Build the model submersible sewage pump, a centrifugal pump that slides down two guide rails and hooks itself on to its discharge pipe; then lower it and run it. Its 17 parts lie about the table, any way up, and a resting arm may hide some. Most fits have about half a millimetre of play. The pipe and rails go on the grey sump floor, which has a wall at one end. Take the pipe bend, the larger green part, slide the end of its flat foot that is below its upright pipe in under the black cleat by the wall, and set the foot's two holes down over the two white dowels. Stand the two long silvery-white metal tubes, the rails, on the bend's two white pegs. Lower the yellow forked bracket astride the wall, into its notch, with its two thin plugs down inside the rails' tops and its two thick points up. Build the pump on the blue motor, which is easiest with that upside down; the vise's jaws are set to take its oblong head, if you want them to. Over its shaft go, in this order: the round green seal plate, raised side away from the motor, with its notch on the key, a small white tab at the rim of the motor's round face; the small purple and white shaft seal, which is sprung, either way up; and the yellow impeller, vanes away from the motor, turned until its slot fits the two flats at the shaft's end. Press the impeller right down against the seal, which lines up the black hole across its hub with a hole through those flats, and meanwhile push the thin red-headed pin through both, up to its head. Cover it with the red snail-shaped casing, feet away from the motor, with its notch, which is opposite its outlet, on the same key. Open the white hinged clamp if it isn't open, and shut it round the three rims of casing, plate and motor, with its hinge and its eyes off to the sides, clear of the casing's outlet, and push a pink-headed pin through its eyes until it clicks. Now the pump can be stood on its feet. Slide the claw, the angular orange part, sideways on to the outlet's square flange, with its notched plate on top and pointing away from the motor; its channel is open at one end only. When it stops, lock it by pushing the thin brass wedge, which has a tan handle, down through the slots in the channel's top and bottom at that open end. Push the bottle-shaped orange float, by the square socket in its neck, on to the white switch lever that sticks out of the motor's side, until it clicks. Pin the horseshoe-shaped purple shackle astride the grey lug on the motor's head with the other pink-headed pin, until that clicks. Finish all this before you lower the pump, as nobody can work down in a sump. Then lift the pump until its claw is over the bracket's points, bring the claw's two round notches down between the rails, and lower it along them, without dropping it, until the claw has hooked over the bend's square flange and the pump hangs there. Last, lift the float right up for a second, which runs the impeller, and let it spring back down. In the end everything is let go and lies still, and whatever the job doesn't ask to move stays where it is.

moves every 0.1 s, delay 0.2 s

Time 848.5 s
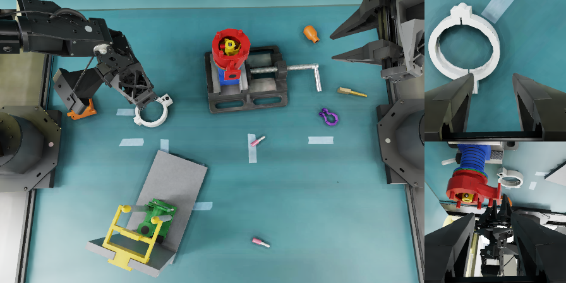C577 R549609315437577510500513401031 L456654315501600501440500580034

L498501500
hold
hold
hold
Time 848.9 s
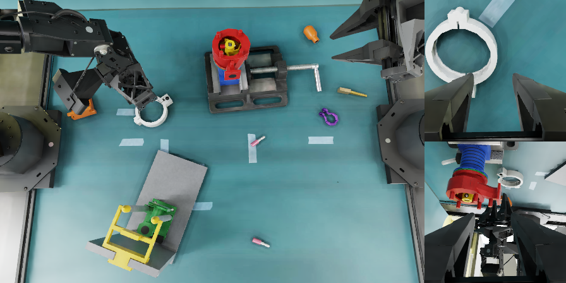C577 R549609315437577510500513401031 L455655315500600501439500579034

L500510500
L500518500
L500522500
L500515500
L501512500
L500511500
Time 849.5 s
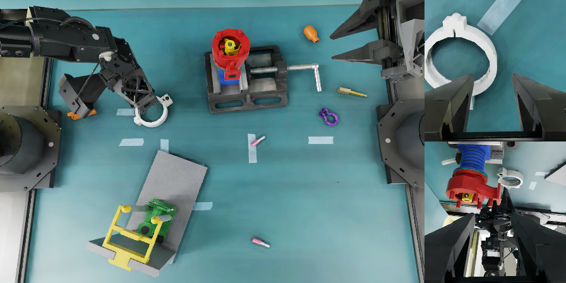C577 R549609315437577510500513401031 L455661315500600501439500579034

L501511500
L501510500
L501508500
L501507500
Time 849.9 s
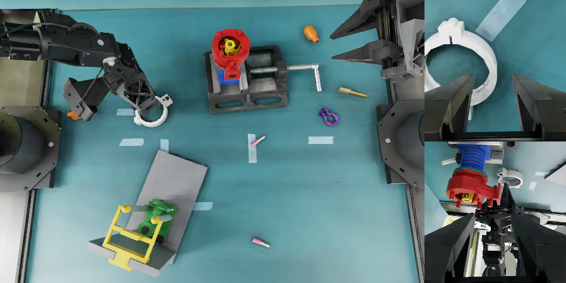C577 R549609315437577510500513401031 L455664315500600501439500579034

L501508500
L500507500
L500504500
hold
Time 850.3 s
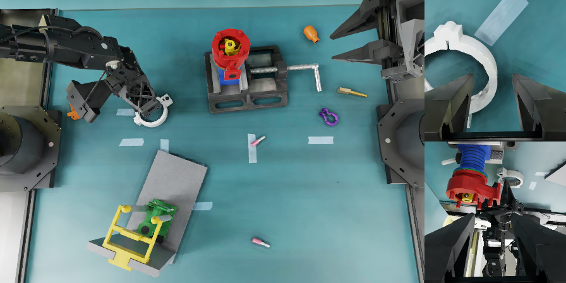C577 R549609315437577510500513401031 L455667315500600501439500579034

hold
hold
hold
L500501500500500500466
L501500500500500500466
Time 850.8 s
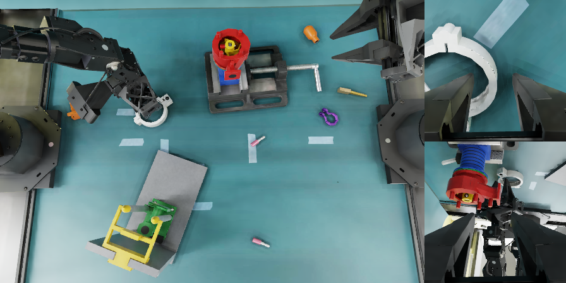C577 R549609315437577510500513401031 L455668315500600501439500579034

L500500500500500500480
L501500500500500500494
L501500500500500500494
L501500500500501500494
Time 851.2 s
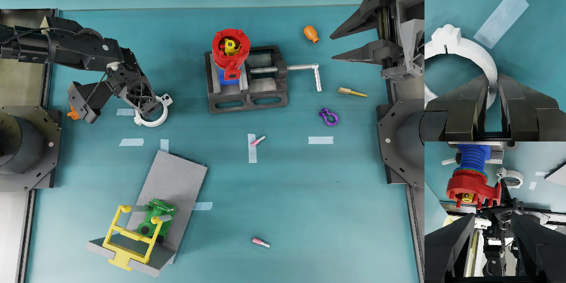C577 R549609315437577510500513401031 L455668315500600501439500579007

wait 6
R497495497502498503500 L502485498
R495491493505497507500 L505470497
R496492493504497506500 L506471497
R492499491505495507500 L512467493
R488504491507494509500 L517464489
R486506491509494510500 L520459486
